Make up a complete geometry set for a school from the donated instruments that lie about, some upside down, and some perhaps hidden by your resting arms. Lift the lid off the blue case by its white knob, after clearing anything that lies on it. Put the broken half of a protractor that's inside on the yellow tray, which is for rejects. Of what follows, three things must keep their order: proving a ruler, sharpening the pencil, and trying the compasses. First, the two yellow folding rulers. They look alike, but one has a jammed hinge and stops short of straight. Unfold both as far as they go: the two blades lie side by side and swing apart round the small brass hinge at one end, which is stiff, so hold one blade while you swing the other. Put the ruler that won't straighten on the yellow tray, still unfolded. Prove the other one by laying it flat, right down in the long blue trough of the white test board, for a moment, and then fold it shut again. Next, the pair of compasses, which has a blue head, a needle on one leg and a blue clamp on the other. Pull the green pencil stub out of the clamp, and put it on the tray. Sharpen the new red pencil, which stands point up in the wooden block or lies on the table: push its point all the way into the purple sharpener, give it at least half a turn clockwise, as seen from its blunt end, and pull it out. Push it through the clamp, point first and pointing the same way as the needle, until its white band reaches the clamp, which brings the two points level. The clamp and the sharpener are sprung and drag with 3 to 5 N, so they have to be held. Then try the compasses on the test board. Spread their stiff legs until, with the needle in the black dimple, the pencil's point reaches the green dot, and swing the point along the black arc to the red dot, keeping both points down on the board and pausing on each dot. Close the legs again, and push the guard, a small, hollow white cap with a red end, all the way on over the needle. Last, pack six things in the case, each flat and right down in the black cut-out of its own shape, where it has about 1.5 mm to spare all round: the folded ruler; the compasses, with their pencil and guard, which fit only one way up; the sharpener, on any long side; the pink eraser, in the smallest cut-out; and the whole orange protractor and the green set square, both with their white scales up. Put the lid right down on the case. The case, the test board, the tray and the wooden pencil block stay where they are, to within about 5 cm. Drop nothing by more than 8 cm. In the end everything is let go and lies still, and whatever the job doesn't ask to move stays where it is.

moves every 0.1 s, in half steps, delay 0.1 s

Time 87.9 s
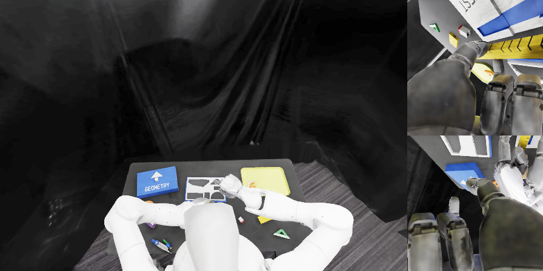C548 R514749382462582544544558431025e617698316 L507788363554583487503513599017e416696328

R508506497 L478424542441490485490
R508506497500498502500 L480424540443480487490
R508504497 L482426541447472489490
R510506497502498502500 L482434539453464486490
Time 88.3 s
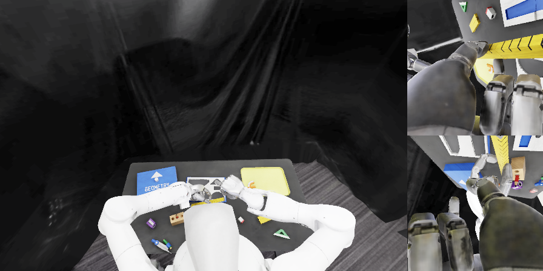C548 R516750381461581544545559433025e618698314 L501770373568560457499559581017e411691324

R508506497 L483436535457458484490
R506504499 L488466519477476492490
L497492506496494498490
hold
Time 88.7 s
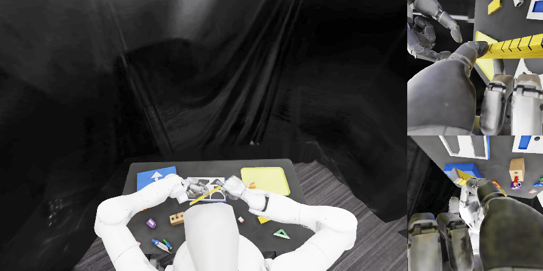C548 R517751381460580544545560434025e619698313 L499760379581544461489576564017e408690322

hold
hold
R492512503498502498500
R485524507496504496500
R485526509
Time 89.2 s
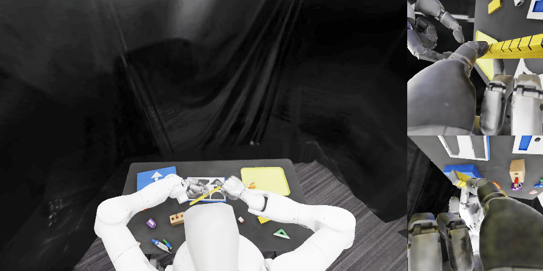C548 R516752381461581544545559433025e618699314 L499760379581544461489576564017e408690322

R487526513
R491520511
R493512505
R496508504
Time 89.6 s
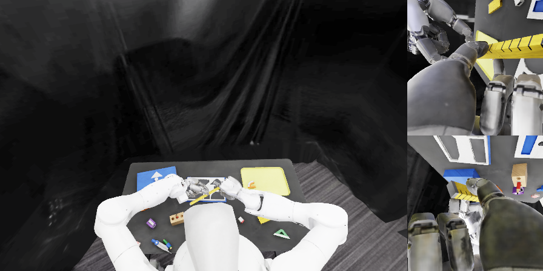C548 R514757384462582544545558432025e615701317 L499760379581544461489576564017e408690322

R496506504
hold
hold
hold
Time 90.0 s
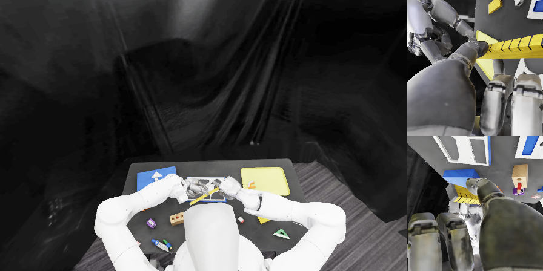C548 R513758384462582544545558432025e614701318 L499760379581544461489576564017e408690322

hold
R500500500500500500473
R500500500500500500473
R502500500500500500494
R502500500500500500494
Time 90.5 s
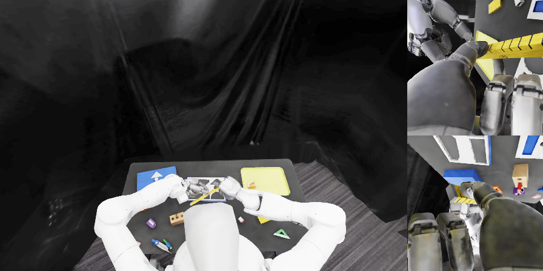C548 R513758384462581544545558432009e614701318 L499760379581544461489577563017e408690322

R500500500500500500494
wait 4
L500500500500500500519
L500500500500500500519
L500500500500500500513
hold
hold
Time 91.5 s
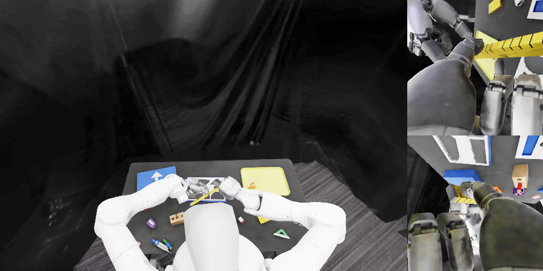C548 R514758384462581544545558432009e614701318 L499760379581544461489576564030e408690322

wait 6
L485492507
L471484513
L464482517
L464482517
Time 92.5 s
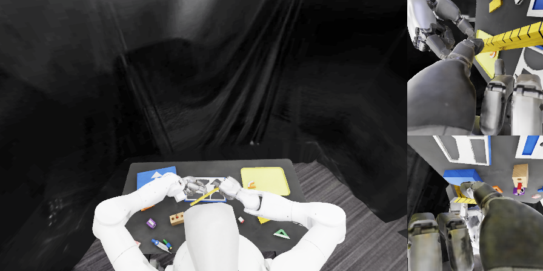C548 R513758384462581544545558432009e614701318 L495758381581543461489577563030e406689321

R508502501477508492494 L475490508507504507500
R514502503451516484494 L484500499515508513500
R512498505447518483494 L488502497519508514500
R512500505449518483494 L490502499519508514500
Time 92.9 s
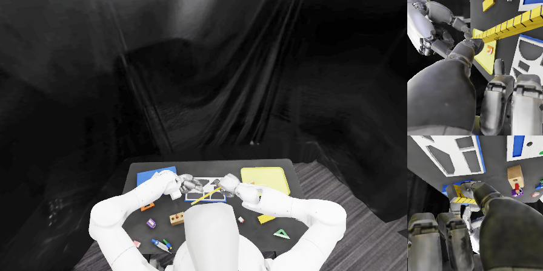C548 R515759385470591529543541420009e613699320 L490757382578550461488572568030e405687319

R512500503447516483494 L488502497517508514500
R512500503445516483494 L488502497519508514500
R512500503447518483494 L488502497519508514500
R512500505447518481494 L488502497517506514500
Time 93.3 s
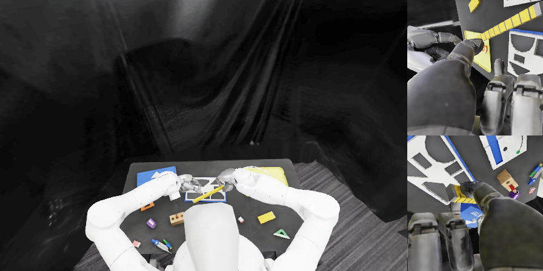C548 R519760386486598488532493405009e605695327 L487757381568564465485559580030e403684318

R512500505447516481494 L488502499519506514500
R510500503447516483494 L488502497519508514500
R504500500471510491494 L494500497509504507500
R498500498494502499494
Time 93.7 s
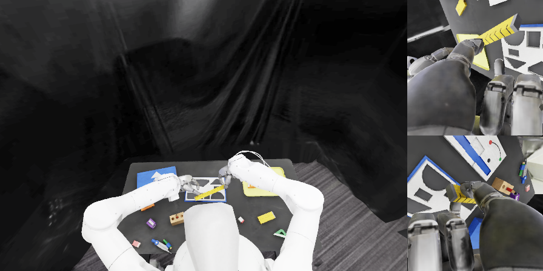C548 R522760387494589454517455412009e595693335 L485758380560575471484547587030e402681316

hold
Re498492502
Re498490502
hold
